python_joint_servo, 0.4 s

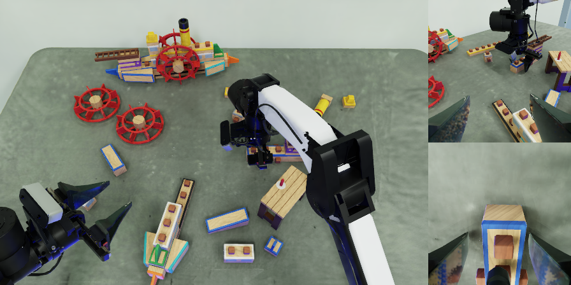R joints 26 142 127 -76 7 -65, 440 -127 13, -1 -15 -99, 100 1 -1, 56. L joints -13 29 21 -9 28 10, 232 169 202, 72 -64 -27, -66 -75 0, 59. Camera -7 -8 715, 57 0 -82, 1 -100 0
right.servo_j([0.447, 2.482, 2.219, -1.335, 0.129, -1.143])
right.gripper.move(0.056)
left.servo_j([-0.219, 0.500, 0.370, -0.162, 0.485, 0.166])
left.gripper.move(0.059)

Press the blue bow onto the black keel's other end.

right.servo_j([0.448, 2.477, 2.218, -1.326, 0.135, -1.142])
right.gripper.move(0.000)
left.gripper.move(0.060)
